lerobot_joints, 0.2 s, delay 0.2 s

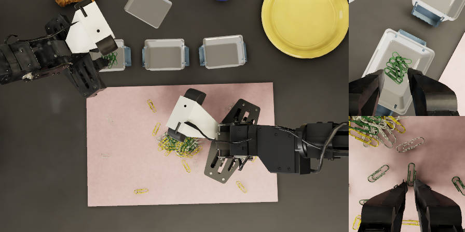R joints -1 19 24 0 49 25, 6 -97 14, 0 0 -100, 90 -44 -1, 8. L joints 28 0 46 2 16 -3, 175 149 53, 23 -41 -88, -87 -49 1, 24. Camera 3 -3 862, 7 2 -100, 0 -100 -2
{"right_j1.pos": -0.6, "right_j2.pos": 19.0, "right_j3.pos": 23.7, "right_j4.pos": -0.2, "right_j5.pos": 48.8, "right_j6.pos": 25.2, "right_grip.pos": 12, "left_j1.pos": 27.6, "left_j2.pos": -0.1, "left_j3.pos": 46.0, "left_j4.pos": 2.2, "left_j5.pos": 16.3, "left_j6.pos": -3.0, "left_grip.pos": 39}

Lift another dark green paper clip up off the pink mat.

{"right_j1.pos": -1.4, "right_j2.pos": 9.2, "right_j3.pos": 30.8, "right_j4.pos": -0.9, "right_j5.pos": 39.1, "right_j6.pos": 15.6, "right_grip.pos": 4, "left_j1.pos": 23.9, "left_j2.pos": -7.7, "left_j3.pos": 45.3, "left_j4.pos": 1.6, "left_j5.pos": 18.9, "left_j6.pos": 1.0, "left_grip.pos": 41}
